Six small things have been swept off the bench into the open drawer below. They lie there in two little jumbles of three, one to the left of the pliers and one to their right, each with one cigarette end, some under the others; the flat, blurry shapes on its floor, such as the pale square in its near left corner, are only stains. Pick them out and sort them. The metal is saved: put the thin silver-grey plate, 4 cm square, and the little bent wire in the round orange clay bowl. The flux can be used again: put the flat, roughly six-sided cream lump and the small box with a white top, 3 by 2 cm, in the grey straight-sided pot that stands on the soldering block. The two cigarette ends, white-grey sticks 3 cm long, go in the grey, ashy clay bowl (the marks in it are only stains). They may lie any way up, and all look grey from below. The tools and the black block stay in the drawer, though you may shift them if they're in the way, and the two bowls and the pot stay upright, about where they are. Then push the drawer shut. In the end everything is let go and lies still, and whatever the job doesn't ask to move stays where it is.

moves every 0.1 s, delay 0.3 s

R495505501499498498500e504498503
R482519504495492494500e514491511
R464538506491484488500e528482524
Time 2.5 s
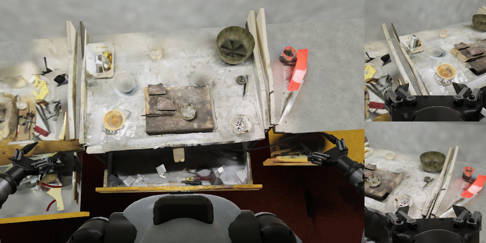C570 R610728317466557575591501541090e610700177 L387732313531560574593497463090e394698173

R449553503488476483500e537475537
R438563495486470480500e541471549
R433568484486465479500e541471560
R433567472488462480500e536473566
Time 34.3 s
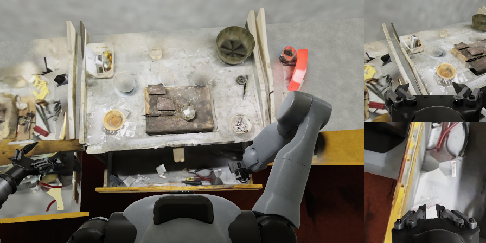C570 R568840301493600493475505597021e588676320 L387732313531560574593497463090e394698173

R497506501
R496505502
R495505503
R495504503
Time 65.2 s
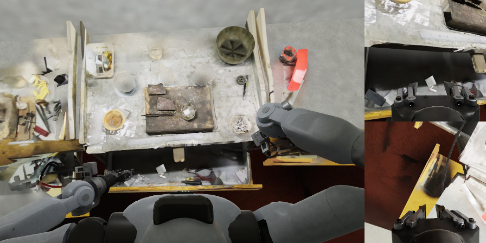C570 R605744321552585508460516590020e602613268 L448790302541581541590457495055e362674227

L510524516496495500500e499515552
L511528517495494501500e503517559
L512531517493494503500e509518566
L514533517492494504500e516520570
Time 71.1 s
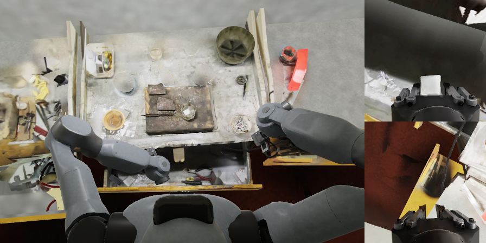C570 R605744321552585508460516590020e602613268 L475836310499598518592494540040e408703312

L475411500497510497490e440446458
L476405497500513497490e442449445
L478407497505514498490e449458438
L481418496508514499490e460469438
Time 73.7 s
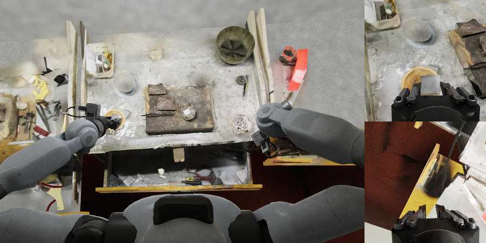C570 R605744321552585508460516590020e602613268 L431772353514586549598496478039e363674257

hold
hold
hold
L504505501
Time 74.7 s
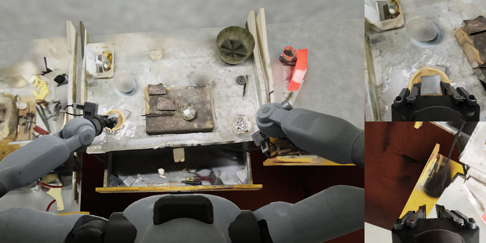C570 R605744321552585508460516590020e602613268 L428775355513586549597498477039e363674258

L500511498
L500510498
L501506499500500500514
L501503499500500500510e501496503
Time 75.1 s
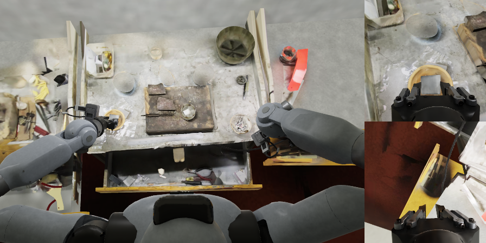C570 R605744321552585508460516590020e602613268 L428779355513586549597498477039e363674260

L500501499500500500508e501495502
hold
hold
L502501499
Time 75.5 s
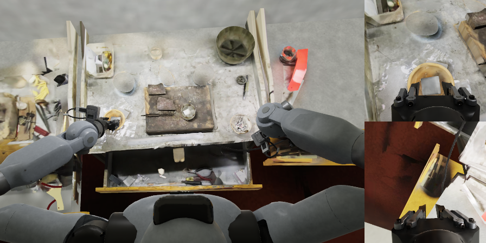C570 R605744321552585508460516590020e602613268 L428781355513586550597498478048e364674261

L502501499
L502494499
L501488499
L500484501
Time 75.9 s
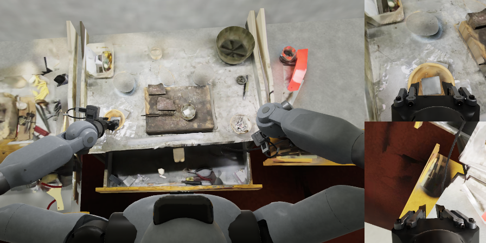C570 R605744321552585508460516590020e602613268 L428781355513586550597498478048e364673261

L499487501
L500489501500500500473
L499489500500500500473
L499492501500500500481
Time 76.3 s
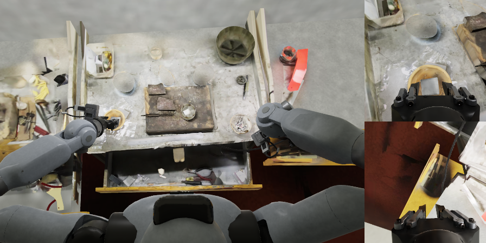C570 R605744321552585508460516590020e602613268 L428777355513586549597498477048e363673259

L499497500500500500495
hold
hold
hold
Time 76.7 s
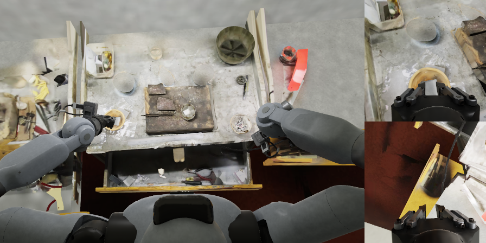C570 R605744321552585508460516590020e602613268 L428774355514586549597498477022e363672258

L508501497501503500500e500500501
L533503490501513500500e502499508
L564506475500525500500e504499518
L586509457500534500500e506499525
L596509438499539498500e508500528
L593508424498540497500e509501528
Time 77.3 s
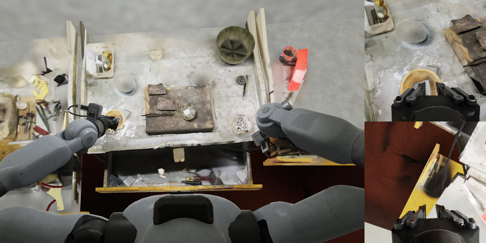C570 R605744321552585508460516590020e602613268 L437774352519585548594499465022e364672260

L578505421497536497500e509502527
L558503429497529498500e508503522
L534502452498518499500e505503514
L514501478498507499500e502502506
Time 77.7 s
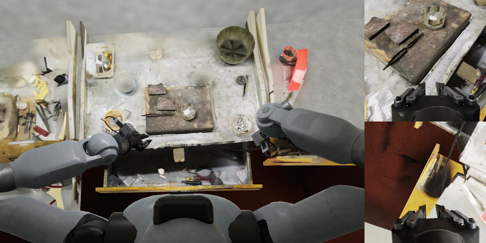C570 R605744321552585508460516590020e602613268 L472776327543584531562497421022e367672270

L504501494
hold
hold
hold
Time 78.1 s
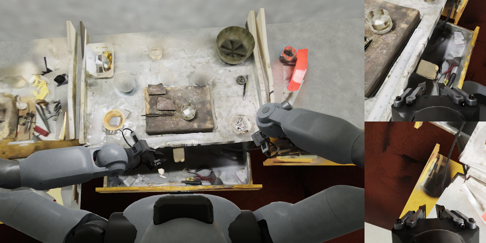C570 R605744321552585508460516590020e602613268 L484777311550584519543494410022e369673275

hold
L500504499500501501500e502500504
L500513497499504503500e506499514
L500526493498508505500e513499528
L499538490497512508500e522499540
L497547487496515510500e530501549
L495553486496518512500e539502554
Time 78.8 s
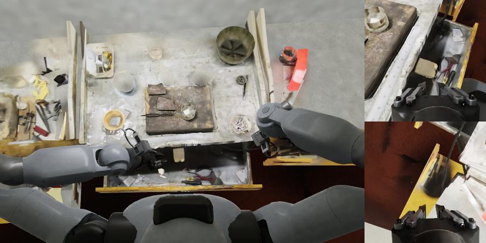C570 R605744321552585508460516590020e602613268 L484780311549586516539495408022e372673280

L492557486496520513500e547505556
L491557488497522514500e555507554
L489555491499522514500e559509549
L489551494500522513500e562510542
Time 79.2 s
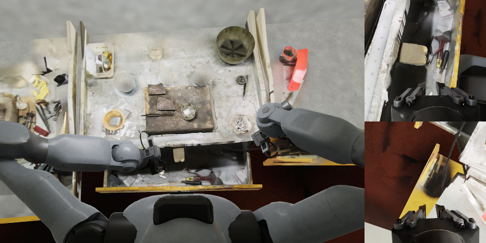C570 R605744321552585508460516590020e602613268 L483799305538593502517495402022e386673299

L490546496500521512500e561511534
L492539500501520510500e557511526
L494530503502517508500e548509519
L495522504502513507500e536507512
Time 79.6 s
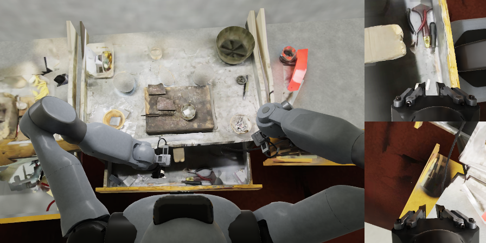C570 R605744321552585508460516590020e602613268 L480820302519598492486495401022e409676317

L498513502501508504500e522505506
L498506501500503502500e509502502
L498502500
hold
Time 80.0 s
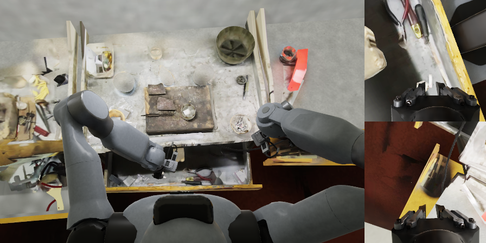C570 R605744321552585508460516590020e602613268 L479831303507599492466495406022e427680324

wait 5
L500506499500500497494
L500511498500499495494
L498514497499498494500
L500514497500499494500
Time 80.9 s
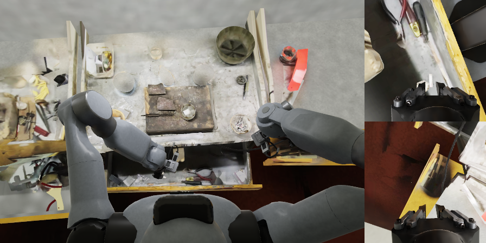C570 R605744321552585508460516590020e602613268 L479832303507599492464495407021e429681324

L499510499500499496500
L500509499
L500509502
L501510500
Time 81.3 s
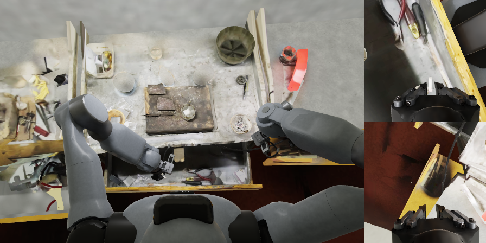C570 R605744321552585508460516590020e602613268 L479837302514599491464497407017e426685323

L501508500
L501506500
L501506501
L501505500
